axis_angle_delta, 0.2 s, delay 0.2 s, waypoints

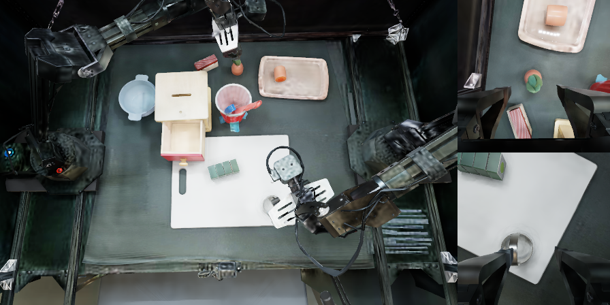R -126 -155 115, 30 15 -94, 46 -89 0, 47. L 305 -36 126, 4 -35 -94, -99 -13 0, 59. Camera -185 -16 793, 25 1 -97, -2 -100 -1

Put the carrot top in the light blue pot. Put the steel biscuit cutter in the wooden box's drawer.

right position: -1.6 1.6 -1.0; rotation: 0.73 0.19 -0.65 0.4; gripper: 4.6
left position: -0.2 -0.1 -2.8; rotation: -0.20 -0.92 0.33 0.3; gripper: 5.8
